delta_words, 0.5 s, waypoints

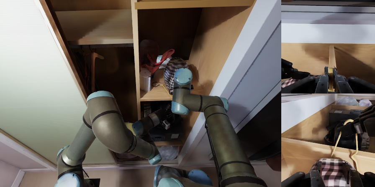R 241 636 605, 21 84 49, -97 26 -3, 43. L 226 700 547, 85 0 52, 0 100 0, 9. Camera 1962, -2 73 69, 100 2 0

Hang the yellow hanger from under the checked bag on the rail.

R right 0 open 1 L left 6 near 14 cw 2 close 8
